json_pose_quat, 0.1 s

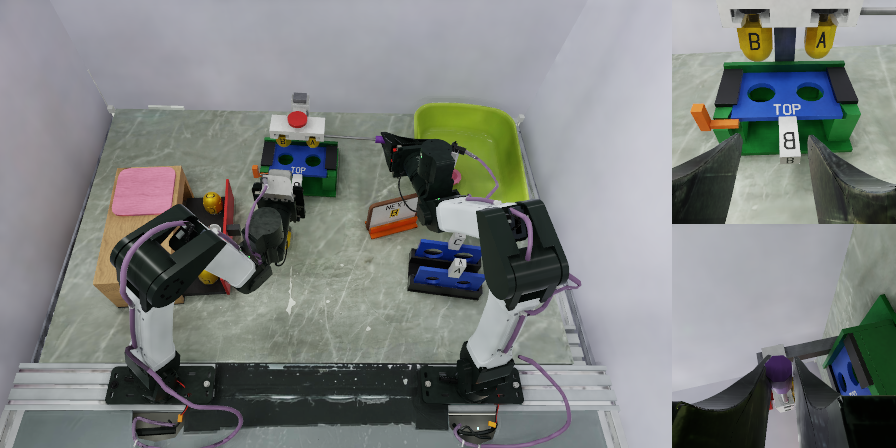R 500 -149 179, 96 20 -21, -22 1 -98, 16. L 406 78 127, 99 -10 1, -10 -99 2, 53. Camera -178 0 946, 51 -3 -86, -1 -100 4
{"right": {"position": [0.500, -0.149, 0.179], "rotation": [0.497, -0.590, 0.509, -0.383], "gripper": 0.016}, "left": {"position": [0.406, 0.078, 0.127], "rotation": [0.044, 0.702, -0.029, 0.710], "gripper": 0.053}}

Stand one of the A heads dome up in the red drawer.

{"right": {"rotation": [0.496, -0.590, 0.509, -0.383], "gripper": 0.009}, "left": {"position": [0.359, 0.089, 0.091], "rotation": [0.015, 0.749, -0.027, 0.662]}}
